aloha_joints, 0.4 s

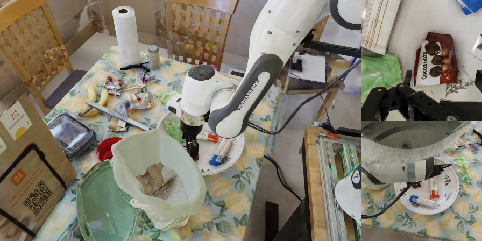R joints -33 34 17 -128 -24 165 -18, 537 -104 74, 8 3 -100, -38 92 -1, 86. Camera 441 465 902, 13 -63 -76, -98 -21 0
[-0.572, 0.589, 0.305, -2.240, -0.420, 2.874, -0.322, 0.97]

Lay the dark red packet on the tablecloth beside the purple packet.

[-0.656, 0.685, 0.380, -2.144, -0.374, 2.806, -0.454, 0.97]
